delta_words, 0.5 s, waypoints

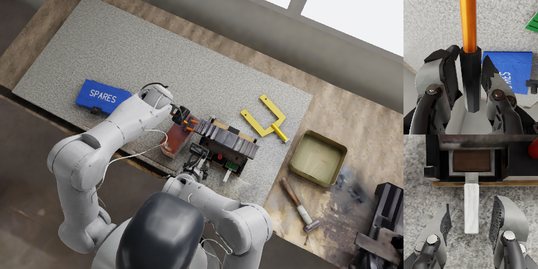R -8 1229 253, 29 77 57, 89 0 -45, 42. L -178 1121 472, -13 92 38, -56 25 -79, 21. Camera 1262, 0 96 29, 100 0 0

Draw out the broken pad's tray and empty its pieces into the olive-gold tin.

R right 0 tipaway 0 close 42 L left 5 down 11 away 3 tipnear 2 tipright 3 close 21
